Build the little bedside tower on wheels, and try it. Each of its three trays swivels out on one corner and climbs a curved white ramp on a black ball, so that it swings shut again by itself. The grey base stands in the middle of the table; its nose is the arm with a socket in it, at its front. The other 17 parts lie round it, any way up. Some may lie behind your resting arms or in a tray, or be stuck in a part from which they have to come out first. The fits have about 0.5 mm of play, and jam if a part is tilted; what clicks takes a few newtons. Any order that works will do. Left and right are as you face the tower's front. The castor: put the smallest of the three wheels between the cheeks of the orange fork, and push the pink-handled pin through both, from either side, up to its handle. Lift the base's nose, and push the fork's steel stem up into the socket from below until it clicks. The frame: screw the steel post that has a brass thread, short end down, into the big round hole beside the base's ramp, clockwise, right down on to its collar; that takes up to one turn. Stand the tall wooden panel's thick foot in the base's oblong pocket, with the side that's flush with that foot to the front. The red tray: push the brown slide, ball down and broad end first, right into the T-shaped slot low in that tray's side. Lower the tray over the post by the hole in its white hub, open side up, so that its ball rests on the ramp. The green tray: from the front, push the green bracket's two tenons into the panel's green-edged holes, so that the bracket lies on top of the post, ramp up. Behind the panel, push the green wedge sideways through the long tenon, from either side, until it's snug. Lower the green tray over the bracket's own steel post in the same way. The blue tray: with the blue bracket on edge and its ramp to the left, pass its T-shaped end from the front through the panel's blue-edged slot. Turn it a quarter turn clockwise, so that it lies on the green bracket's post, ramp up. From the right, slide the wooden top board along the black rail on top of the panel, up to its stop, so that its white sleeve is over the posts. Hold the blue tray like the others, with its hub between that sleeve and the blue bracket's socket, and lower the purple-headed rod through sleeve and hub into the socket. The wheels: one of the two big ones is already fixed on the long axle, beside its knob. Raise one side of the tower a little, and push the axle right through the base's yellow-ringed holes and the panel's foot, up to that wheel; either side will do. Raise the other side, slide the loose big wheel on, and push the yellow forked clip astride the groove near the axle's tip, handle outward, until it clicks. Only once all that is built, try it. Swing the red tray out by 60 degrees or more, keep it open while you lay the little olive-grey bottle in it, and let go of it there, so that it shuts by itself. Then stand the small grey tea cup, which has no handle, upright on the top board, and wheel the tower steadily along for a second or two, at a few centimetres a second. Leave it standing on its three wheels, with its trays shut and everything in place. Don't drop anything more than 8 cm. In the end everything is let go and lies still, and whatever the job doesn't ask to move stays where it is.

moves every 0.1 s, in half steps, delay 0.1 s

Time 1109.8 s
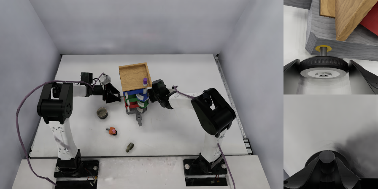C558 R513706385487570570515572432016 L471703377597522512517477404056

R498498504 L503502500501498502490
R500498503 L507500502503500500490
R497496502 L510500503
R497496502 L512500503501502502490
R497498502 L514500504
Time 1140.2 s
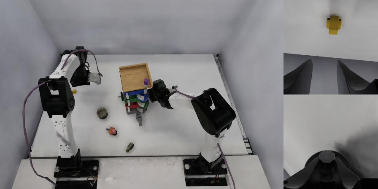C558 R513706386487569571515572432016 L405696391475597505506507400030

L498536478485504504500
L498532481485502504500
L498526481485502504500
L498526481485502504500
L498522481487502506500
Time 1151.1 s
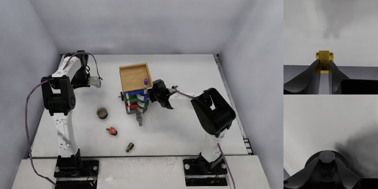C558 R513706386487569571515572432016 L403703390474597499505500400011

L501492494
L501490494
L501490494
L501490494
L501490494
L501490494
L500490497
L502488499
L500488500
L501488502
L507498502
L511508501
L511524501
L511530504503500500490
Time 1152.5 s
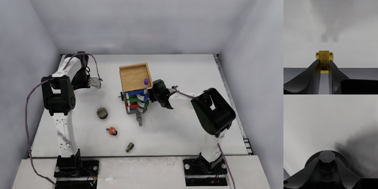C558 R513706386487569571515572432016 L403705388474597497505498400011

L510526510
L511520514
L511520511
L510520510
L511524507
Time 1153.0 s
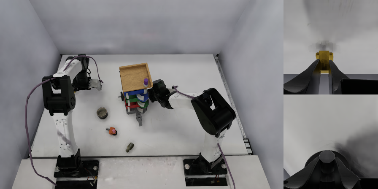C558 R513706386487569571515572432016 L403708388474597498505499400011

L511518507
L511516507
L505512506500500500514
L501512507500500500508
L498516507500500500507
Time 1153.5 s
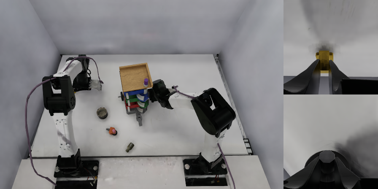C558 R513706386487569571515572432016 L403709389474597499505500400016

L497520505
L497522505
L497526505
L498524504
L501522504
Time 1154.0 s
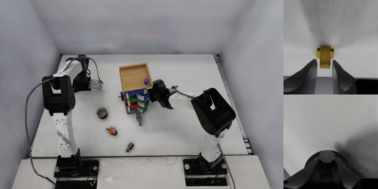C558 R513706386487569571515572432016 L403709389474597500505501400019

L501522502
L501522502
L501522502
L501522502
L501522502
L501522502
L500520500
L501512502
L501504502
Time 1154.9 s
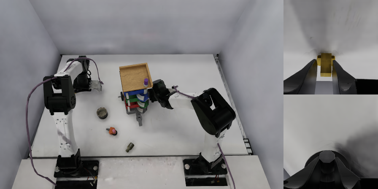C558 R513706386487569571515572432016 L402712389474597499505500400019

hold
hold
L501500502500500500481
L500500500500500500481
L500500500500500500490
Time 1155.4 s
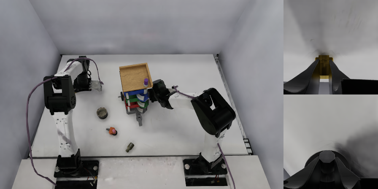C558 R513706386487569571515572432016 L402712389474597499505500400011

L500500500500500500490
L500500500500500500490
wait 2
L509460508506502501490
L517420515508504501490
L517402515508504501490
L516386513510504500490
L511406504508504501490
